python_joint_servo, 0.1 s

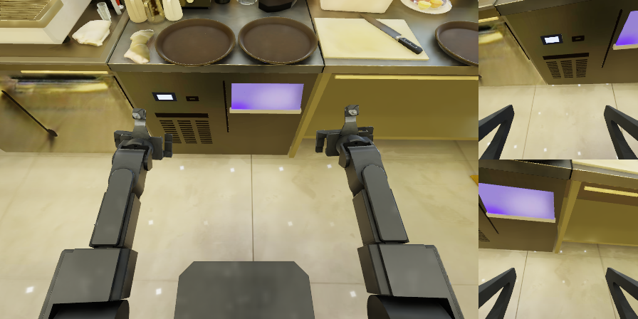R joints -6 8 -1 -85 0 1 33, 608 -271 52, 84 -9 -53, -1 -99 14, 99. L joints 5 -10 1 86 -1 1 -35, 598 291 46, 82 13 -55, 4 -98 -18, 99. Torso joints 20. Base. Camera 220 24 568, 50 0 -87, 0 -100 0
right.servo_j([-0.099, 0.138, -0.012, -1.488, 0.006, 0.012, 0.584])
right.gripper.move(0.099)
left.servo_j([0.082, -0.166, 0.013, 1.494, -0.012, 0.015, -0.609])
left.gripper.move(0.099)
torso.move(0.020)
base.move(0.000, 0.000, 0.000)

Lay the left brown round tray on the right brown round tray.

base.move(0.010, -0.004, 0.000)
